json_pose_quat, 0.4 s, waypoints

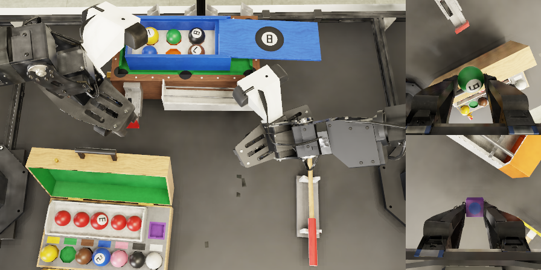R 93 -112 79, 34 18 -92, 51 -86 2, 21. L 72 155 228, 1 -9 -100, -54 -84 7, 32. Camera -144 -2 782, 33 0 -95, -1 -100 -1
{"right": {"position": [0.093, -0.112, 0.079], "rotation": [0.041, -0.945, -0.262, -0.191], "gripper": 0.021}, "left": {"position": [0.072, 0.155, 0.228], "rotation": [0.041, 0.958, -0.283, 0.016], "gripper": 0.032}}

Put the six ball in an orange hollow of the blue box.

{"right": {"position": [0.008, -0.022, 0.094], "rotation": [0.031, -0.867, -0.467, -0.172], "gripper": 0.000}, "left": {"position": [0.191, 0.088, 0.218], "rotation": [0.000, 0.996, -0.085, -0.014], "gripper": 0.000}}
